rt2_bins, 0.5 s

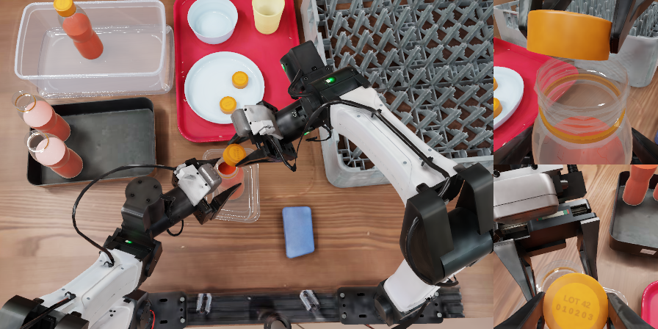R 270 37 187, -27 82 -50, 95 31 -1, 38. L 247 64 122, 56 -78 -27, -82 -58 -1, 59. Camera 24 31 890, 30 -1 -95, -3 -100 0

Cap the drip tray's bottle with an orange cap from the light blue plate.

0 128 128 128 128 128 128 165 128 129 128 128 128 129 128
